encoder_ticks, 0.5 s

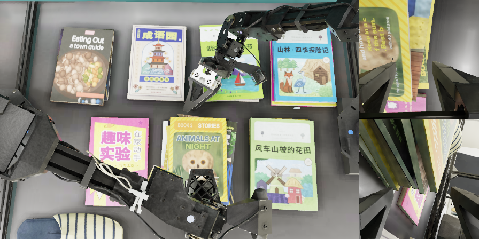R joints -33 35 14 -106 -76 -47, 56 -14 72, -81 46 -36, -31 19 93, 59. L joints -21 39 -28 7 81 -22, -169 -30 99, 12 -2 -99, -99 0 -12, 37. Camera -169 0 809, 25 2 -97, 2 -100 -2
1674,2450,2206,840,1186,1513,59,1803,2488,1730,2123,2970,1793,37

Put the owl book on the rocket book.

1677,2445,2206,842,1190,1512,60,1804,2489,1731,2123,2970,1794,36
